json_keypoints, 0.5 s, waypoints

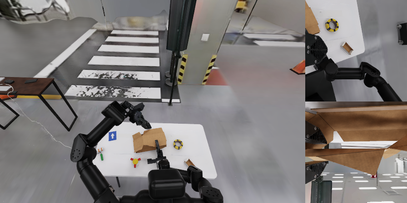R 563 15 82, 97 23 -10, 10 3 99, 37. L 452 83 519, -17 -70 -69, -97 24 0, 0. Camera -52 58 1299, 70 1 -71, 3 -100 2
{"right": {"points": [446.8, -12.1, 94.5, 560.1, 14.6, 53.8, 565.8, 16.3, 110.5]}, "left": {"points": [472.7, 167.2, 601.9, 442.0, 85.3, 519.2, 461.4, 80.6, 519.1]}}

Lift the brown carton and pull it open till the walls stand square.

{"right": {"points": [463.9, -6.9, 90.9, 577.6, 19.9, 53.7, 582.6, 21.3, 103.4]}, "left": {"points": [472.3, 167.1, 601.9, 441.7, 85.1, 519.1, 461.2, 80.4, 519.0]}}
